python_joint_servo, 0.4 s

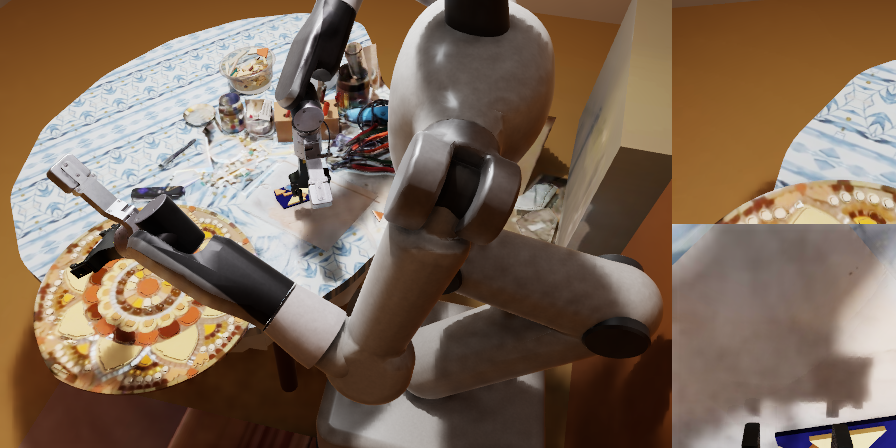R joints 89 34 -124 -113 20 47 43, 281 -123 40, 0 -3 -100, 89 46 -1, 39. L joints -16 18 7 -103 -27 61 8, 563 227 184, 79 -11 -60, -14 -99 -1, 69. Camera 15 655 924, 17 -62 -77, -97 -26 0
right.servo_j([1.548, 0.594, -2.167, -1.975, 0.349, 0.820, 0.742])
right.gripper.move(0.039)
left.servo_j([-0.277, 0.322, 0.126, -1.795, -0.477, 1.073, 0.140])
left.gripper.move(0.069)

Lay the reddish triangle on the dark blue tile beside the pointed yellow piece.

right.servo_j([1.441, 0.685, -2.088, -2.119, 0.443, 1.057, 0.621])
right.gripper.move(0.036)
